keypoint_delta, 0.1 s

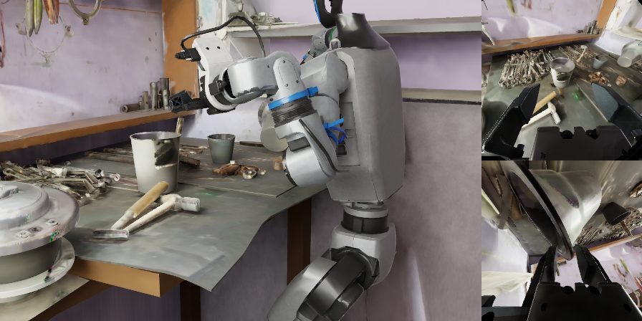R 118 130 1452, -62 78 -2, -34 -30 -89, 27. L -77 82 862, -53 27 81, 83 -7 56, 82. Camera 272, 0 21 98, 100 1 0

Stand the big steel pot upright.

R497500499496498496499501504 L500500500504500503496500498
